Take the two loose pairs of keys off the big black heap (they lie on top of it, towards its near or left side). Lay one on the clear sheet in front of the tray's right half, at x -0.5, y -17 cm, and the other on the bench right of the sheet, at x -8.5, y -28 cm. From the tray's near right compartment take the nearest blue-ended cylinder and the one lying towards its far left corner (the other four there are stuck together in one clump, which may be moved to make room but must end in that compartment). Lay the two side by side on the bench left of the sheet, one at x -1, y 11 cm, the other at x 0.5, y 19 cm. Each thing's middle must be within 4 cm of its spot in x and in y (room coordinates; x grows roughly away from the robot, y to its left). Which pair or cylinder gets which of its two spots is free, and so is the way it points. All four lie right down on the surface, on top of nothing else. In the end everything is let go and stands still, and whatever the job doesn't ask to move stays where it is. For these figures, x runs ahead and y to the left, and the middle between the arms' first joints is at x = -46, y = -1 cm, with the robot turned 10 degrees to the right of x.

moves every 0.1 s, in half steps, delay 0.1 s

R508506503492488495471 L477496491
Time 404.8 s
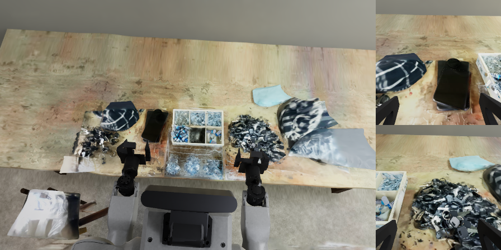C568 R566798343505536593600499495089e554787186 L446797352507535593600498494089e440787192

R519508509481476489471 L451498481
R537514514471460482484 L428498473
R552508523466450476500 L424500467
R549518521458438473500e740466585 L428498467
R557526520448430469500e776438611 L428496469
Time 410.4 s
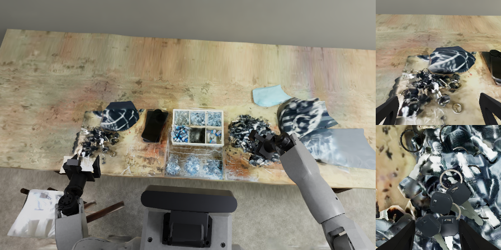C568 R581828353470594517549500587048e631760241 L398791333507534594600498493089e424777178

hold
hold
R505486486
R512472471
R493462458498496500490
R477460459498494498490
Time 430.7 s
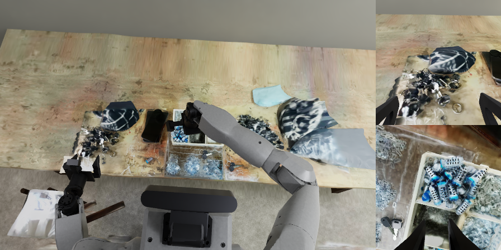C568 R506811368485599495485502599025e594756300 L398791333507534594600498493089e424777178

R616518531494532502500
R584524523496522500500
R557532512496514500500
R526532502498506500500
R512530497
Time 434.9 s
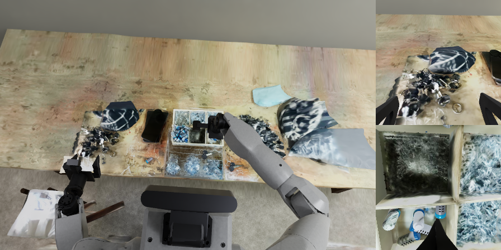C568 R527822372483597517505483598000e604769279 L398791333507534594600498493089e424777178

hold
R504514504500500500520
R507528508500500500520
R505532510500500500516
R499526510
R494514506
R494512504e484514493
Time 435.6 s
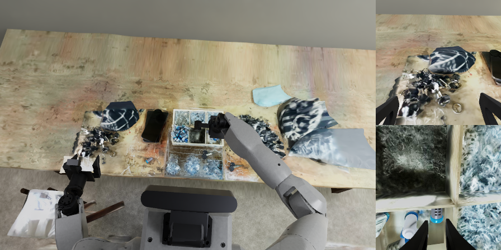C568 R528828375483597517505483599020e602770278 L398791333507534594600498493089e424777178

R498514502e483516491
R496520502
R498516502
R500512500
R500512498498500498500
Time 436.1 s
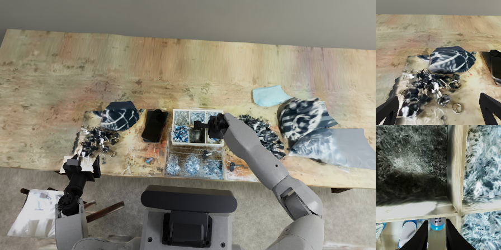C568 R528830375483597517505483599020e600772278 L398791333507534594600498493089e424777178

R500514496
R498510498
R498504500
hold
hold
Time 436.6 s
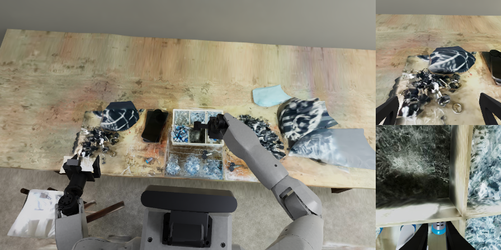C568 R528832375483597516505484599020e599772278 L398791333507534594600498493089e424777178

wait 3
R498502498500500500487
R498502500500500500487
R500502498500500500493
R500500498500500500494
R500500498500500500494
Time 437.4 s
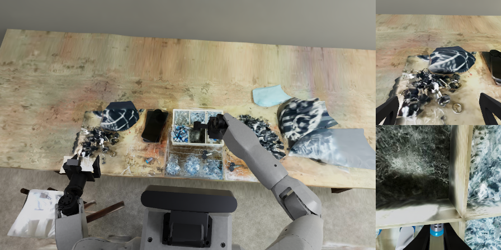C568 R528832375483597516505484599015e600772278 L398791333507534594600498493089e424777178

R506470494
R511438487
R509414481
R505408478500498502490
R471436458498488500490
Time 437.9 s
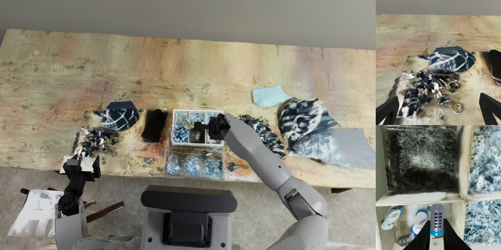C568 R528820370483597515503485599015e603770277 L398791333507534594600498493089e424777178

R442468438498482498490e493508492
R407492422496476498490e468524496
R378502410492472501490
R361504427490468501490
R357494457494466500490
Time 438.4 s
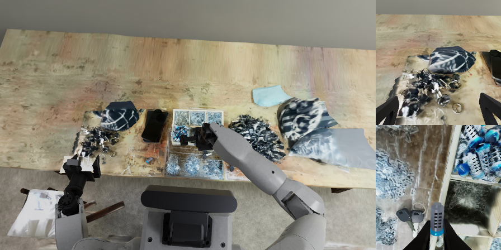C568 R506819350483599504481493598015e597771280 L398791333507534594600498493089e424777178

R353488489498468502490
R350488502498468500490
R348494500496468498490
R341496496494466498490
R333498493494462500490e362476567
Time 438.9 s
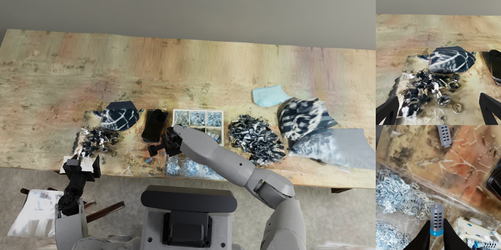C568 R473820347484599495456497590014e573772292 L398791333507534594600498493089e424777178

R325502491492460501490e350466568
R333508485494472500490e355472547
R339516484498484500490e359478527
R377530482500492502490e390488511
R415540481e424496499
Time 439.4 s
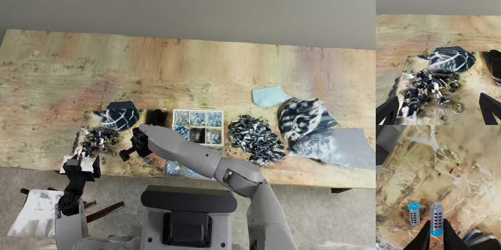C568 R442824344486599491441499581014e550769300 L398791333507534594600498493089e424777178

R463534488
R500530500
R511522509
R506514506
R502504504
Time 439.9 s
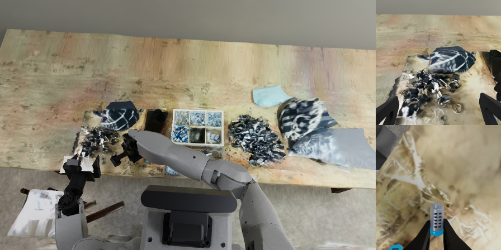C568 R438832342486599490440500580014e541770299 L398791333507534594600498493089e424777178

R500500504
R500498504
R500496504
R500496504
R500496504
hold
R500498502500502500521
R500498500500500500521
R500500500500500500517
hold
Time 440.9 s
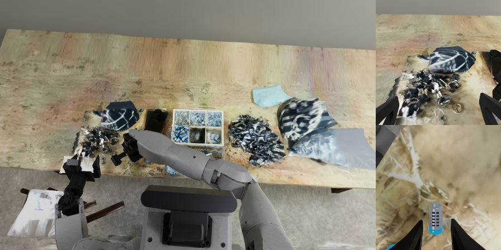C568 R438832342486599490440500580033e542770299 L398791333507534594600498493089e424777178

hold
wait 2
R504470502
R508440505
R517412509
R525402514
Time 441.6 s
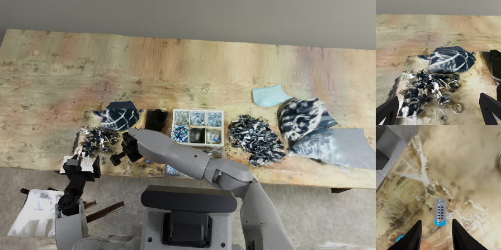C568 R438823342486598489440500580034e544767301 L398791333507534594600498493089e424777178

R527422510e541460543
R522444507e537460540
R519462509
R515470509
R510484499
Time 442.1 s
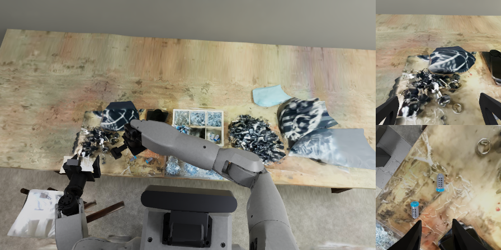C568 R443808344485598491440499580034e551760309 L398791333507534594600498493089e424777178

R508490497e513478519
R504494500e511478517
R507494508
R503492512
R502500504
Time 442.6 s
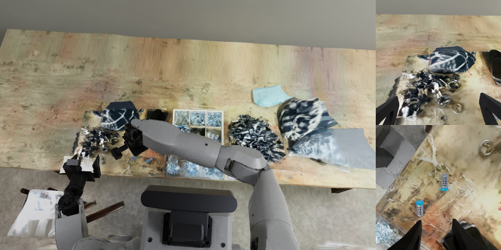C568 R443807343485598489440500580034e553758311 L398791333507534594600498493089e424777178

hold
hold
hold
hold
hold
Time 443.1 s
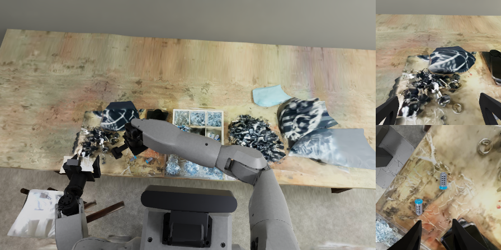C568 R444807343486598489440500580034e553758311 L398791333507534594600498493089e424777178

hold
hold
hold
hold
hold
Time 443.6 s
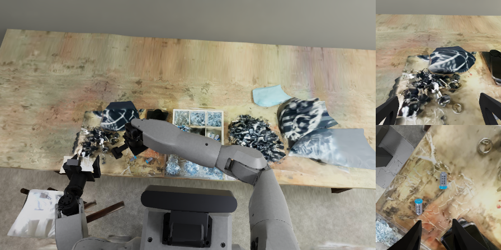C568 R444807343486598490440500580034e553758311 L398791333507534594600498493089e424777178

hold
hold
hold
hold
hold
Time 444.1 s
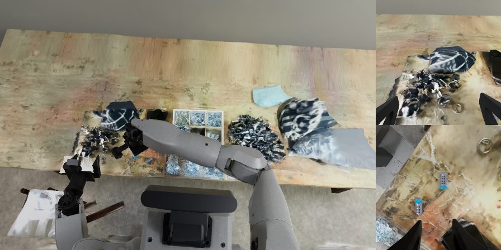C568 R444807343486598490440500580034e553758311 L398791333507534594600498493089e424777178

done
